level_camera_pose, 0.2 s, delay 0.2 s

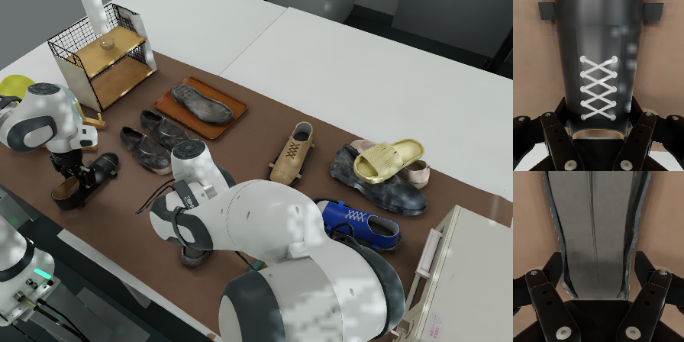R -140 921 476, -2 100 -3, 87 0 -50, 75. L -541 930 639, -8 98 -15, 90 1 -44, 70. Camera 965, 0 80 60, 100 -1 0
R465730369498600497587500450075 L365733410492598485590501456070

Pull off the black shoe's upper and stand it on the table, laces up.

R464733369500600500587500450075 L364734409493599486589500455031
